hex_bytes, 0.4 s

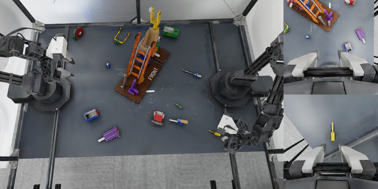R 376 911 86, -23 97 12, 48 1 87, 33. L -285 670 316, 50 87 3, 4 1 -100, 48. Camera 968, -1 95 30, 100 1 0

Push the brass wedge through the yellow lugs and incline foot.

82180F90E7F27E07D67D98008008008008008003A6
